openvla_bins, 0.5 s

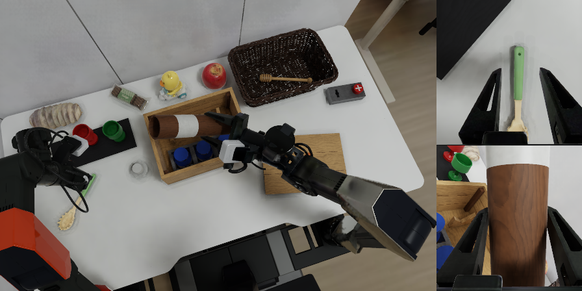R -26 -45 665, -90 -37 23, 26 -88 -40, 50. L -375 82 800, 8 13 99, 91 39 -12, 34. Camera 855, 0 -27 -96

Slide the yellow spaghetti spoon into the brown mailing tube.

118 136 139 126 126 127 21 128 128 128 128 128 128 94
